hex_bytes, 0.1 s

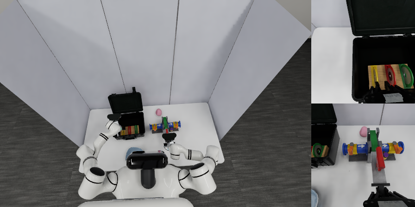R 82 1237 452, -6 87 50, 99 0 11, 14. L -307 1227 569, -5 93 37, 99 0 14, 19. Camera 1376, -1 83 56, 100 2 0

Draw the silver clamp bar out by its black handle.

7E77F9843800800800FFF800800800800800800AD6
